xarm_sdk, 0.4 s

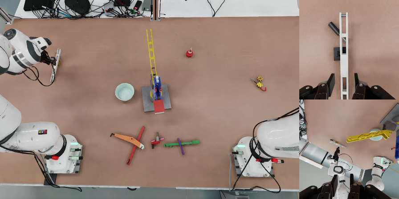R 573 -119 527, -17 80 -58, -84 -43 -34, 27. L 529 690 79, 20 0 -98, -11 -99 -2, 40. Camera -124 9 1060, 38 3 -93, 2 -100 -3
right.set_servo_cartesian([572.9, -119.1, 526.7, -149.3, 47.7, -39.3])
right.set_gripper_position(263)
left.set_servo_cartesian([528.9, 690.2, 79.4, -178.6, -11.7, -6.6])
left.set_gripper_position(379)

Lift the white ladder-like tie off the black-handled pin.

right.set_servo_cartesian([572.8, -119.1, 526.7, -149.2, 47.7, -39.3])
right.set_gripper_position(264)
left.set_servo_cartesian([546.4, 693.1, 46.0, -179.5, -11.9, -6.7])
left.set_gripper_position(382)
